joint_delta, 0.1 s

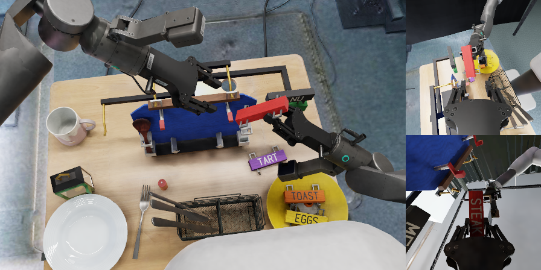R joints 30 72 -79 -107 -85 44 -48, 351 -125 320, 47 81 37, -87 33 37, 30. L joints -88 44 82 -93 -57 24 -68, 369 -10 385, -24 -77 -59, -96 29 1, 43. Camera 96 43 912, 36 -5 -93, -13 -99 0

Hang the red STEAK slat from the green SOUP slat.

R473508490506576477469470 L486501517500493495504501
